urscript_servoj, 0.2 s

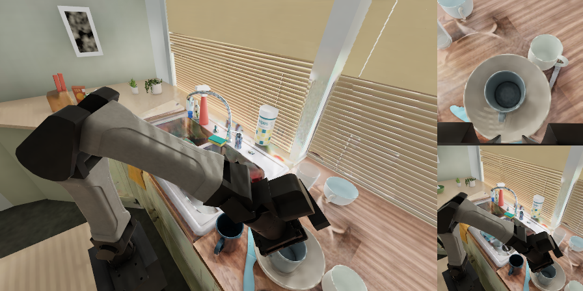R joints -44 92 64 -25 -10 -10, 292 -251 167, 55 -28 -78, -50 -86 -4, 28. Camera 47 -316 611, 53 60 -59, 77 -64 5
servoj([-0.7709, 1.6053, 1.1145, -0.4336, -0.1830, -0.1698])
rq_move(158)

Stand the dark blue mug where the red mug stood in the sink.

servoj([-0.7414, 1.4545, 0.9944, -0.5412, -0.2006, -0.2506])
